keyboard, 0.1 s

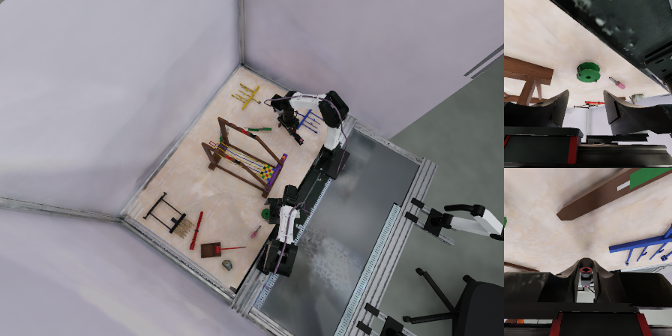R 234 1260 588, 12 99 -12, 81 -3 58, 25. L 87 1236 128, -22 98 0, 1 0 -100, 72. Camera 1298, 1 96 28, 100 -1 0

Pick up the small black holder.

R> a2 w1 e4 x25 L> x1
